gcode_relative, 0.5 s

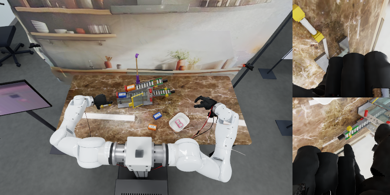R 396 -383 268, 12 93 -34, -84 28 47, 51, tips -6 -108 213, 5 -178 200, -24 -127 100, -12 -128 91, 9 -120 81. L 508 351 92, 32 9 -94, 52 -85 9, 94, tips -72 84 200, -54 207 201, -28 125 101, -16 123 93, 2 118 87. Camera -164 -33 1264, 53 1 -85, 3 -100 0

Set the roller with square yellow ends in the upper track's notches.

T1 G91 G1 X0.0 Y0.0 Z0.0 A0.0 B0.0 C0.0 S49.5
T2 G91 G1 X9.2 Y0.2 Z-13.7 A5.8 B-4.5 C-5.8 S96.0
